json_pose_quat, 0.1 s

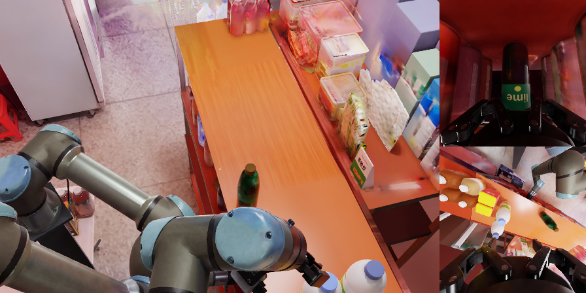R 381 -365 805, 49 2 -87, 0 100 2, 88. L 536 -223 119, 85 -47 -22, 48 88 0, 62. Camera 79 -512 1539, 37 47 -80, 79 -62 0
{"right": {"position": [0.381, -0.365, 0.805], "rotation": [0.252, 0.000, 0.968, 0.008], "gripper": 0.088}, "left": {"position": [0.536, -0.223, 0.119], "rotation": [0.604, 0.195, 0.757, -0.155], "gripper": 0.062}}

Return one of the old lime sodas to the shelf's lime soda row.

{"left": {"position": [0.534, -0.222, 0.121], "rotation": [0.604, 0.194, 0.757, -0.155], "gripper": 0.087}}
